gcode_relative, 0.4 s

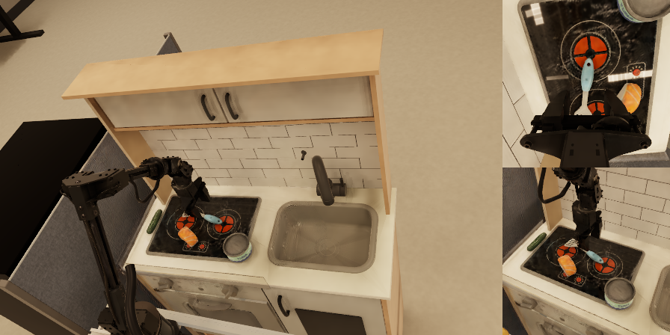R 343 57 132, 2 0 -100, -100 6 -2, 47. Camera -162 -514 916, 57 42 -70, 32 -90 -29

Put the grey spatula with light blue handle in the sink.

G91 G1 X-1.0 Y-1.4 Z-5.6 A0.0 B0.5 C-2.2 S45.8
